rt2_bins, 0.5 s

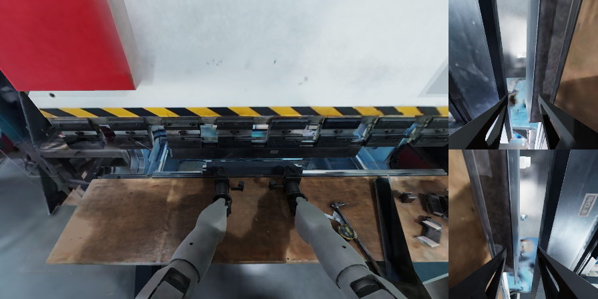R 791 -249 59, 100 0 -8, 8 0 100, 54. L 785 73 61, 100 0 -7, -7 0 -100, 53. Base. Camera 156 59 831, 72 0 -70, 0 -100 0

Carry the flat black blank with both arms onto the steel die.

0 121 133 129 129 127 131 101 123 126 131 126 126 127 100 128 128 128
